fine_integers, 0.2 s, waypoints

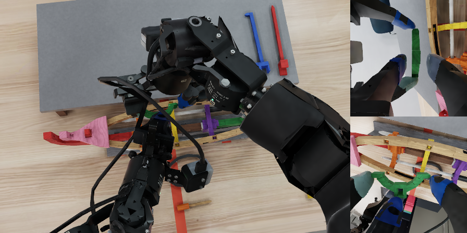R 329 18 155, -14 23 -96, 14 -96 -25, 73. L 304 17 159, 83 -28 -48, -45 18 -88, 25. Camera 130 14 824, 26 -3 -97, -12 -99 0
32917,1836,15456,-28839,-2300,1719,7329,30359,1748,15856,-13095,18706,-10885,2508

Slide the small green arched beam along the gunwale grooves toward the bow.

32900,1827,15445,-28839,-2306,1613,6192,30534,1761,15837,-13097,18586,-11007,0
